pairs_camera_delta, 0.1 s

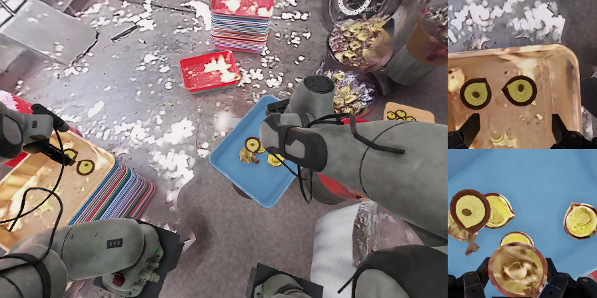R 218 -9 792, 2 39 92, 96 -27 10, 70. L -556 26 733, 0 39 92, 84 50 -21, 88. Camera 1309, 0 -39 -92

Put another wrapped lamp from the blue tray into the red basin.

R: position x=+11 y=-2 z=+0 grip=-40 | L: position x=+9 y=-4 z=+2 rotation rx=-0.1 ry=+0.0 rz=+0.0
